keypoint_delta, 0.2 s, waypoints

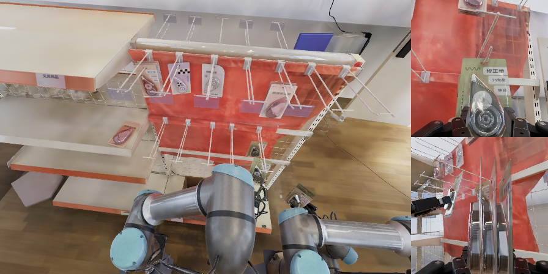R 507 920 326, -65 -15 75, 75 6 66, 49. L 285 804 405, 29 -31 90, 95 -1 -31, 50. Camera 1478, 3 77 64, 100 -3 0

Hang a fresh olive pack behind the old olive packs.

R500500500510501509489499491 L534521573455476512469476486
